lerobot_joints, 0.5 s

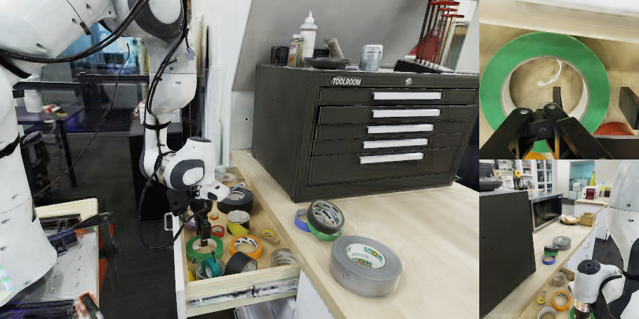R joints 22 50 -1 -131 -3 181 30, 427 170 -131, 0 0 -100, 10 100 0, 54. Camera 186 -539 439, 43 83 -36, 89 -45 4
{"j1.pos": 21.5, "j2.pos": 49.9, "j3.pos": -0.5, "j4.pos": -130.6, "j5.pos": -3.2, "j6.pos": 180.8, "j7.pos": 29.7, "grip.pos": 64}

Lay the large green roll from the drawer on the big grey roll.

{"j1.pos": 21.9, "j2.pos": 49.7, "j3.pos": -0.5, "j4.pos": -130.8, "j5.pos": -3.3, "j6.pos": 180.9, "j7.pos": 29.6, "grip.pos": 0}
